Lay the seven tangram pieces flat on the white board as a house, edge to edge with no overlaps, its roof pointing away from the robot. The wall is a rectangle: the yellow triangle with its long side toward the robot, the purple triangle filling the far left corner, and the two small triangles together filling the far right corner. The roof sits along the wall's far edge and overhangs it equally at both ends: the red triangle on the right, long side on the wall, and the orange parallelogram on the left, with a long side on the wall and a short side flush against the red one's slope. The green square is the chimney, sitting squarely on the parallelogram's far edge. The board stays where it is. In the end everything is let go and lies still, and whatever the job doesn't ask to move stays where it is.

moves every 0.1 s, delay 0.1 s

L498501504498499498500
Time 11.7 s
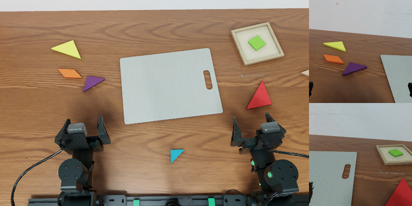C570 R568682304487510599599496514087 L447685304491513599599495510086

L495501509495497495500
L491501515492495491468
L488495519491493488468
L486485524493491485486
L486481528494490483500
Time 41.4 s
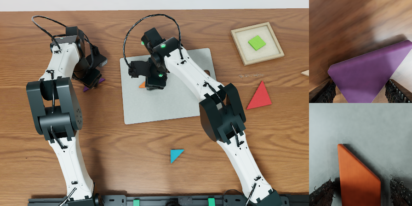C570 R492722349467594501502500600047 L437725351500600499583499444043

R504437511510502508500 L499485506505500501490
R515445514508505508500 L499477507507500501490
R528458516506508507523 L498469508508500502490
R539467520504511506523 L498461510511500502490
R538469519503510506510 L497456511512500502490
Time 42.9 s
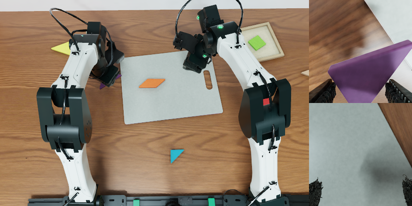C570 R530708366464591522538492592070 L456714349500600505585503448043

R525469513506507507500 L525481491504494498490
R528469514506508507500 L529482490504493497490
R535469517506510507500 L535482488504493497490
R528470514506508506500 L528482490504495497490
R528471514506508505500 L528483491505495497490
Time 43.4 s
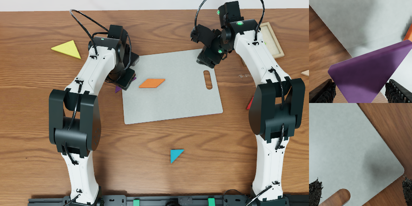C570 R543707371465590527549493587070 L470713345501600505587502451043

R529471516507508505500 L530485490504494497490
R534472519507509506500 L535486487504494497490
R528472517507507505500 L526486490504495497490
R529474519507507505500 L523487491504495497490
R530475522508508505500 L523487492504494497490
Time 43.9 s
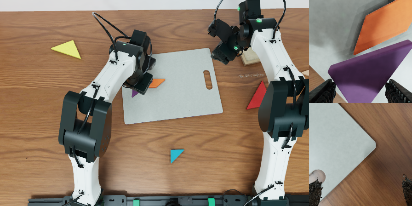C570 R556706375467589532559493580070 L484713341502600506589501454043

R535478524508509506500 L527488491503494497490
R542485524507510506500 L527491490503496497490
R544489524505510505500 L520494493502496497490
R541490523505509505500 L515496494501496498490
R539490522505509505500 L507499495500496499490
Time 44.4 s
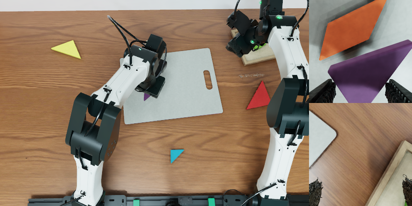C570 R573705383470586542570490570070 L494714338503600506591500458043

R540490520505509505500 L503502496
R541491521505509505500 L499505498499498500490
R542492520505508505500 L497507497
R539492518505508505500 L497508496498499501490
R533492515504506505500 L497507496
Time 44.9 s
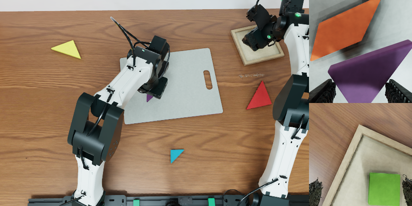C570 R590707390474584548579490560070 L496715337503600506592499460043

R525493513503505504500 L497505497
R519494512504503504500 L497504497
R515495509503502504500 L497503497
R512493507503502504500 L497503497
R509493505503501503500 L497503496
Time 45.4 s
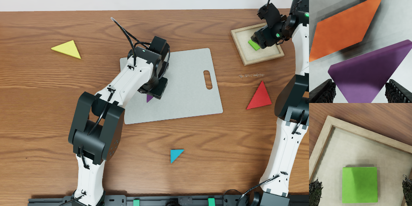C570 R597710393475583549582492556070 L496715337503600505592499461043

R505493503503501503500 L497503497
R503494503502500503500 L497502497
R503497502502500503500 L498500499
R503500502501500503500
R503500501501500503500 L499498500
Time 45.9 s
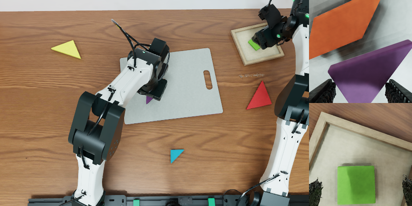C570 R598712394475584549583492555070 L495717336502600504592499461043

R503500501501500503500 L500497501
R503496502501500503500 L500497501
R503494502502500503500 L500497501
R503493502502500503500 L500497501
R503490503503500503500 L500497501
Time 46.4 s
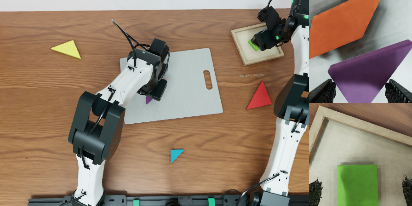C570 R598715393475584547583494555070 L495717336502600504592499461043

R503489503503500503500 L500497501
R503490503503500502500 L500497501
R502492502 L501497500
R500495501 L501497501
R499495501 L500497501
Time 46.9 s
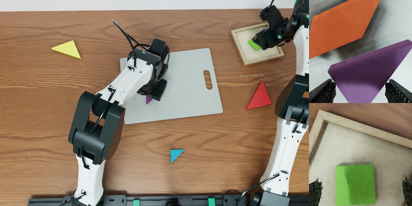C570 R599713394473583549583495555070 L495717336502600504592499461043

R500495501 L500497501
R500496501 L500497501
R500496501 L501497501
R500496501 L501497501
R500496501 L500497501
R501496501 L500497501
R501496501 L500498501
R501496501 L500498501
R500496501 L500499500
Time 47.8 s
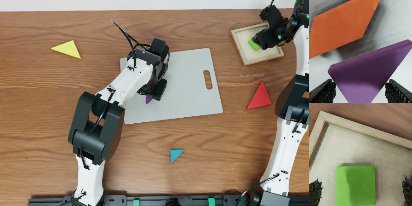C570 R598713394472583549583495555070 L495717336503600505592499461043

R501496501
R501497501
R500497501
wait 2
L500506500498500500490
L500509500
L501512500497500501490
L501514499497500501490
L501517500497500501490
L500520500496500501490
L500521499496500501490
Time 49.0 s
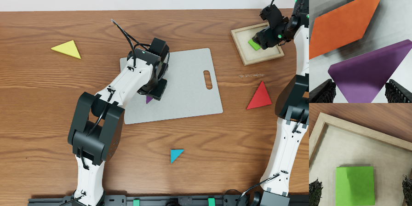C570 R598712394472583549583495555070 L495716337503600505592499461043

L500523498495500502490
L500523498495500502490
L499522497495499502490
L499519498496499501490
L499517499496499501490
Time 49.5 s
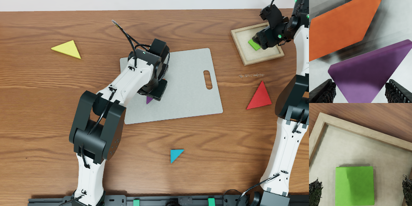C570 R599712394473583549583495555070 L495718337503600505592499461043

L500518498496499501490
L500518497496500501490
L500514498496500501490
L500508499
L501502500
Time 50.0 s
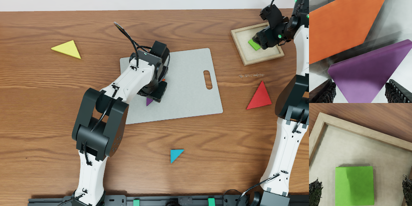C570 R599712394473583549583494555070 L495723336501600501592500461043

L502499501
L502498502
L501498501
hold
hold
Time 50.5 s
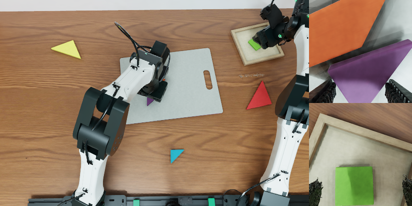C570 R599712394473582550583494555070 L496722336502600501592499461043

hold
R498510498498500501500 L499500502501500501490
R496517498496499501500 L499500503
R495522497495499501500 L498500503502499501490
R496522497495500501500 L498500503
R497526498495500501500 L497500502
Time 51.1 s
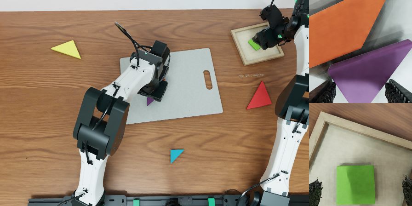C570 R599712394473583549583495555070 L496722337502600501592499461043

R497530497495500502500 L497500502
R496532497494500502500 L497500503502499502490
R495536496493500502500 L497500503502499502490
R495537495493500502500 L497500503502499502490
R495539495493500502500 L498500503
R494539494492499503500 L498500502
